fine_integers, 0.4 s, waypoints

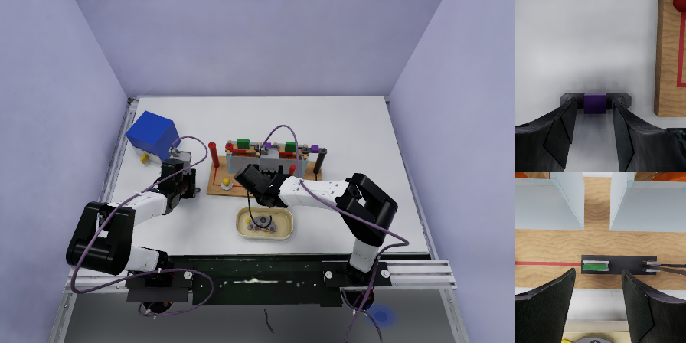R 297 -28 72, 77 -6 -63, -7 -100 1, 51. L 306 257 23, 70 -4 -71, -7 -100 -1, 39. Camera -167 9 942, 50 -1 -86, 0 -100 0
29701,-2818,7185,28045,-910,13259,5082,30615,25690,2263,28840,-1037,11868,3897

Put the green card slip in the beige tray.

30624,-2490,5514,28203,-821,13093,5182,30628,25700,2275,28842,-1049,11870,4012
